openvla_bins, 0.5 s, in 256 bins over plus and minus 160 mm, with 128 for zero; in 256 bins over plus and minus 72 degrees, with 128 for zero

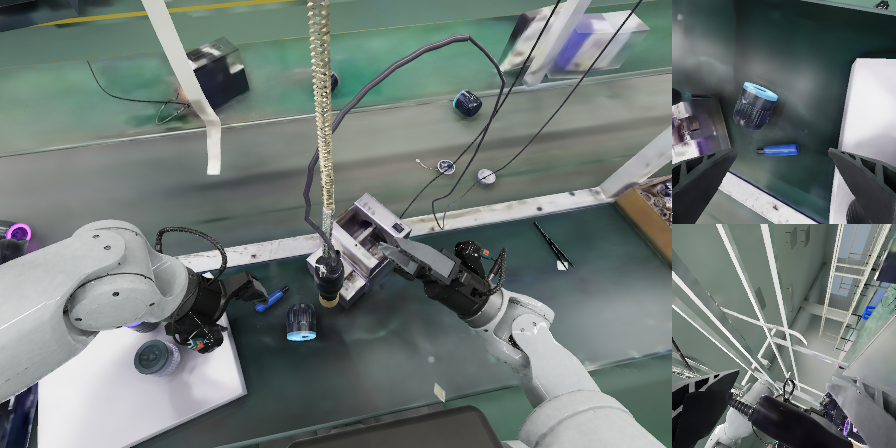R 85 37 512, -83 -55 -12, -21 11 97, 78. L -163 156 580, 32 41 85, -83 55 4, 78. Camera 726, 0 -48 -88

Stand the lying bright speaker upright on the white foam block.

128 128 128 128 128 128 255 167 137 151 149 149 157 255
